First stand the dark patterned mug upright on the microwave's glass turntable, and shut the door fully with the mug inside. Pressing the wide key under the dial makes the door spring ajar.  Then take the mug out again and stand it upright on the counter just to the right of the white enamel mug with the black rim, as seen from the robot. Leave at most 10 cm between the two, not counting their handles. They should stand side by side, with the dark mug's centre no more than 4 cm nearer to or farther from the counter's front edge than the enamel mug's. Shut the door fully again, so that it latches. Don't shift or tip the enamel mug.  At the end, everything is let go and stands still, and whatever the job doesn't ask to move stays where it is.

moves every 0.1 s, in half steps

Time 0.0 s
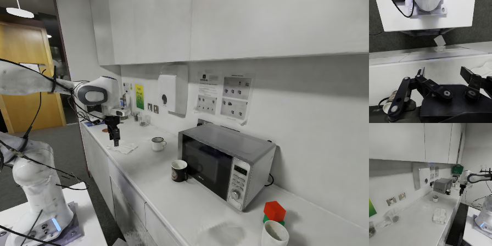C518 R408591436495600502438495578088e320515357

R521504495499492492465
R543508490498484484465
R570514484503472479468
R588518477507464481477
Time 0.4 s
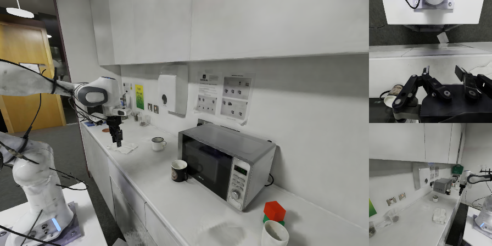C518 R413592436501600503432499573062e320515357

R577516477508470487487
R581518474510468488495
R586518477514464486500
R576516479512468488500
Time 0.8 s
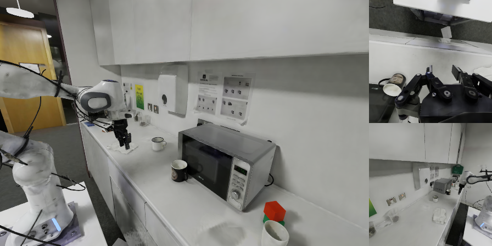C518 R425594433507599510421499562053e323514357

R580518478512466488500
R584518480514464488500
R572514483513468490500
R576516483513466490500
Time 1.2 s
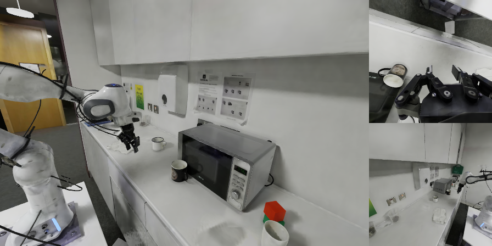C518 R435596430510598520413499549053e328512356

R585516484515464490500
R575512487513468490500
R583512486515468492500
R591510487517464493500
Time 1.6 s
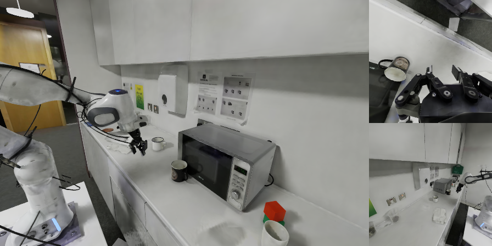C518 R445599426511595528406500535053e335511355

R580506492515468494500
R588506491518468495500
R594508492518466495500
R584506496516470496500
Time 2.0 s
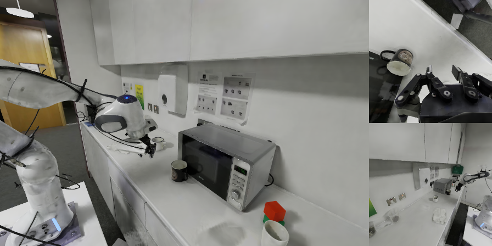C518 R456601424507592539402499520053e345509355

R592508491518468495500
R598510490518464495500
R586506492516468498500
R589508487516466500500
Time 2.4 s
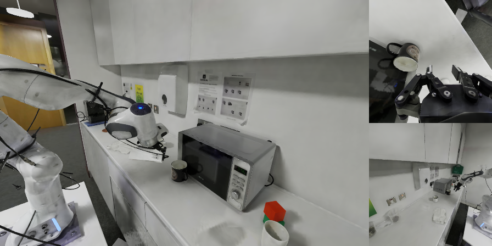C518 R467603422502587549400500505053e357508358

R593506486516464500500
R583502488514468500500
R575494487508474497500
R563492491503478495500
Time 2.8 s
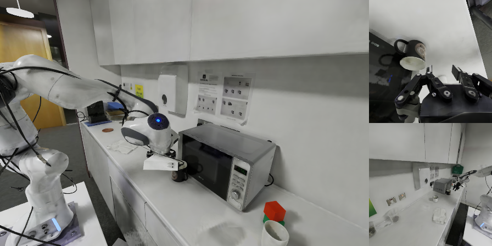C518 R476606420494582557400499492053e370507368

R552492494499480496500e557512520
R564496493508474499500e586544425
R554494494512474500500
R563502489523470507500
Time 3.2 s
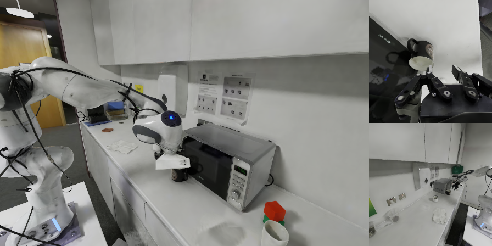C518 R485606419491584554402502481053e378509368

R567508486528470512500
R571510488528470512500
R558508494524478511500
R552508496522482511500
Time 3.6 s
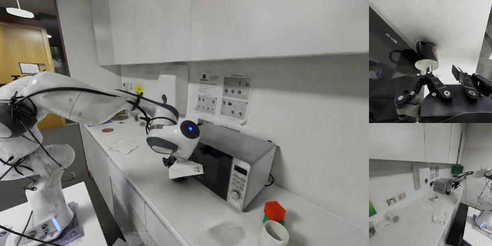C518 R492608416482578560405501470053e391519355

R546504497518482510500
R544498496513482508500
R542498496511484506500
R538498496511486504500
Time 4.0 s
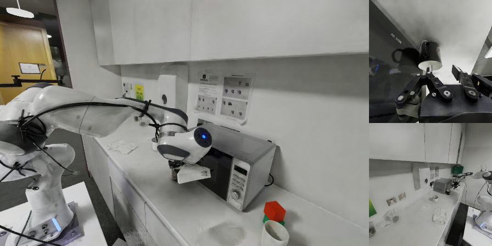C518 R497608416476574562407500464053e399527350

R534500495508486503500
R531502493508486503500
R531502493508486503500e549556487
R529502494508488503500
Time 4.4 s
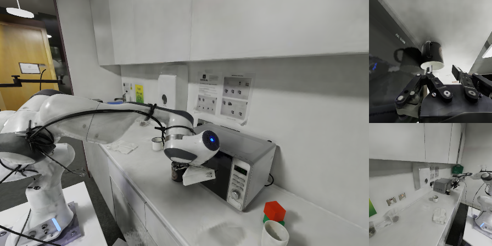C518 R500608415472572563408500460053e404532349

R523502495507490503500
R518502495504492501500
R514502496504494501500
R510500497
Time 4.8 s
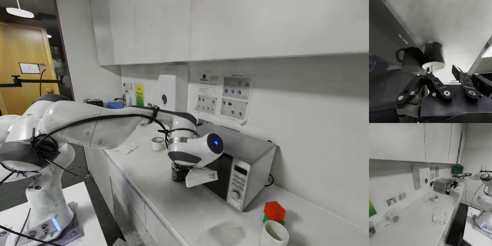C518 R501609415471571564409500459053e406535348

R508500497
R508498497
R508498497
R508498497
R508500497
R508500497
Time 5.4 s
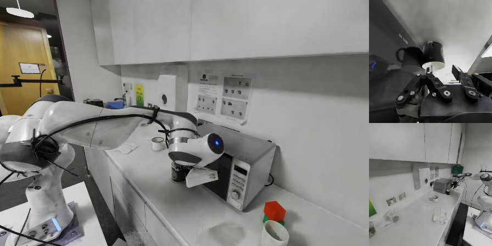C518 R501609415470571564409500458053e406536348

R508500497
R506502497
R504500497
hold
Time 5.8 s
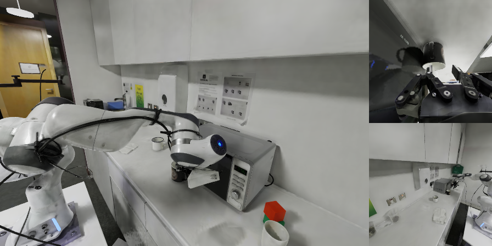C518 R502609415469570564410500457053e408537348

hold
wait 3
R509518509
R520538515498504500500
R522562523
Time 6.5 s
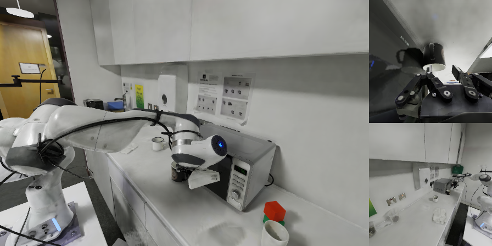C518 R503610415468570564410499456053e409538348

R520578527
R513582531
R505578532
R497562533
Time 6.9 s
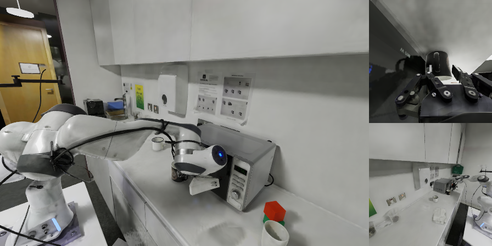C518 R504621419468570564410498456053e413543349

R490546532e498510486
R487532532e494502489
R485524535499504496500
R488514528499506496500
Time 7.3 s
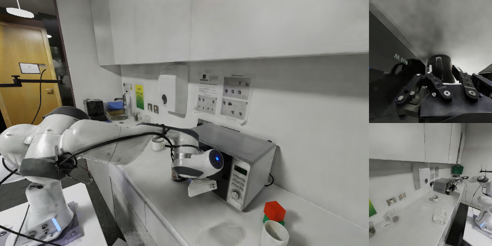C518 R503627423468570564410499456053e414544349

R493506519500506498500
R495502509500506498460
R497500505500506498460
R499500504500506498460
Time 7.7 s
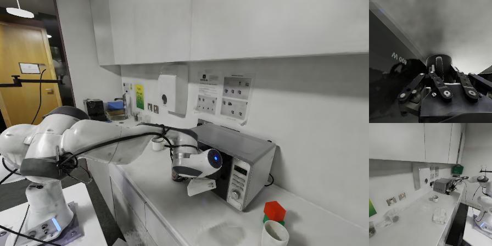C518 R502628425468570564410499456036e414544349

R497500505500506498460
R497500505500506498469
R497500505500506498478
R497500505500506498487
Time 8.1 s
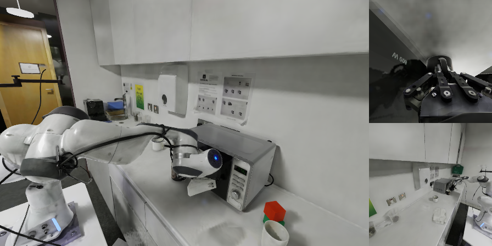C518 R502628425468570564410499456013e414544349

R497500505500506498488
R497500505500506500488
R497500505500506500490
R497500505
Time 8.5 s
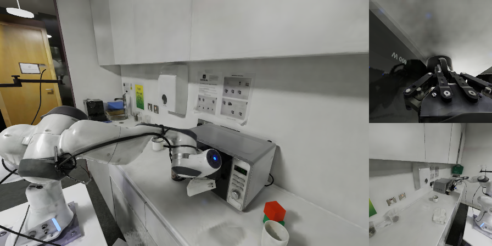C518 R502628425469570564410500456013e413544348

R497500505
R497500505
R493478491
R489456477
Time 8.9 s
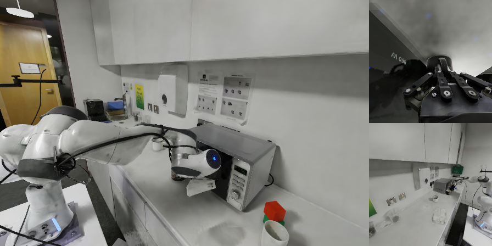C518 R502628424469570564410500457013e412544348

R491440455498510500490
R492426434498514500490
R500438417498524502490
R505454410500532502490
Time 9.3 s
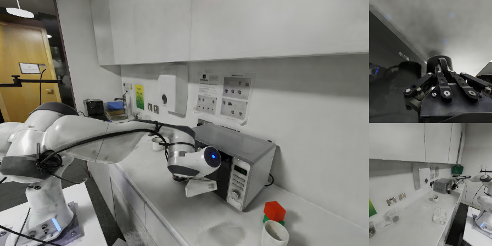C518 R504621415476572565407501464013e408540344

R507468422503532504490e451472467
R513478425505536503490e452480465
R520482428505538503490
R521484434505538503490
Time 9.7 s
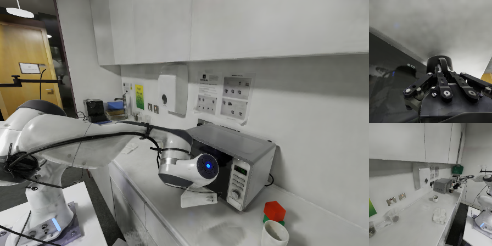C518 R507621401487572568402500480013e401538339

R524482432504540501490
R526480428504540501490
R522478432504538501490
R524480428504538501490
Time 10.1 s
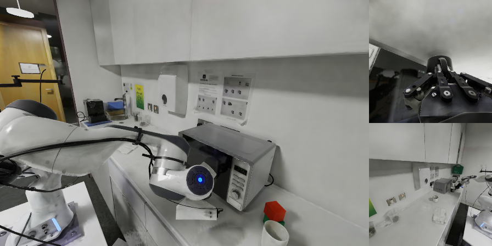C518 R511621389500571570400501499013e397537335

R525482424502540502490
R524484428502538502490e468484487
R525484422502540502490e468486487
R527484419502542502490
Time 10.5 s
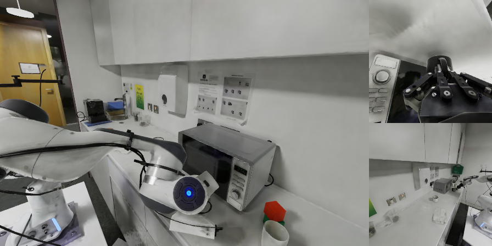C518 R516621377513571569402501518013e393537332

R525484426504538501490
R525482426504540501490
R529484423504540501490
R527486425502538502490
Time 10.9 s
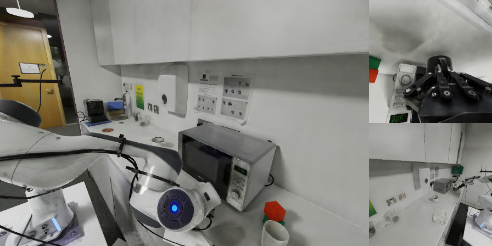C518 R520620365526571566407501536013e390537330

R527486421502540502490
R528486417502542502490
R527486421502538502490e486490500
R526486417502540502490e488492500
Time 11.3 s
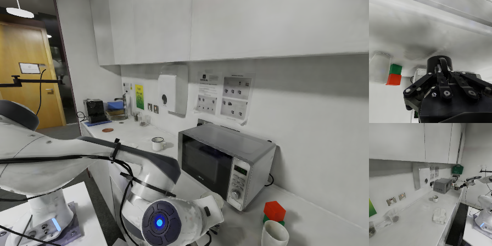C518 R525621353538571560415501553013e388537329

R528486413502540502490
R529486419502538502490
R530488415502540502490
R534486412502540500490
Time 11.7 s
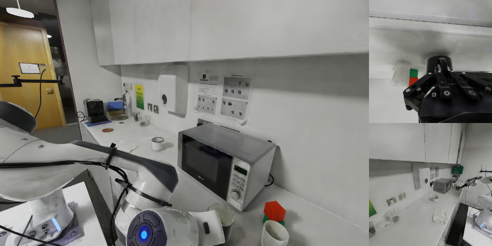C518 R528621341548571552427500568013e387537328

R534482414502538500490
R537480410502540500490
R541480407502542500490
R542478413502540500490
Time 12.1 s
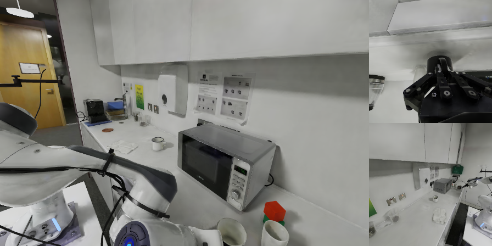C518 R532622328557571542441500581013e387538328

R542482417502536500490
R541484423502534500490e523508507
R538486430500530498490
R534496444500520498490
